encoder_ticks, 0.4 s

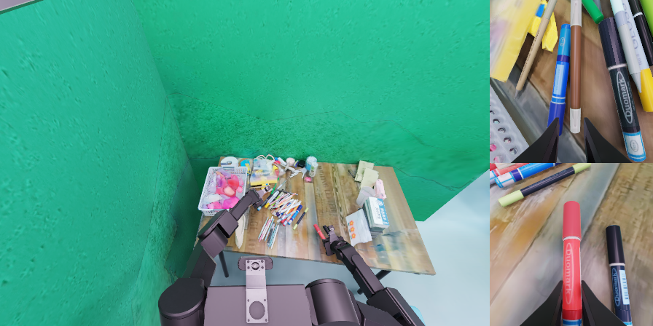R joints 10 52 10 -100 -47 4 34, 375 -371 46, 67 21 -72, 32 -95 1, 16. L joints 56 4 -55 35 14 -15 -47, 647 -29 46, 55 -14 -83, -74 -54 -40, 23. Camera -128 11 1171, 69 1 -73, -1 -100 -3
2160,2644,2159,910,1509,2099,2440,16,2686,2094,1427,2451,2202,1874,1513,23

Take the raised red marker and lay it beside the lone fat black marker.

2151,2622,2174,948,1526,2110,2416,0,2696,2108,1424,2417,2200,1873,1525,23
